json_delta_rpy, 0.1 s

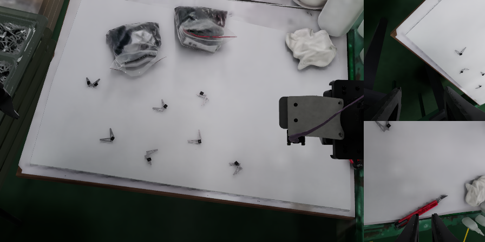R 254 -236 159, 35 14 -93, 94 -1 35, 12. L 253 237 160, -2 -29 -96, 66 -72 20, 41. Camera 7 3 720, 41 -5 -91, -2 -100 4

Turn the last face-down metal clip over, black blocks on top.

{"right": {"grip": 0.11}}
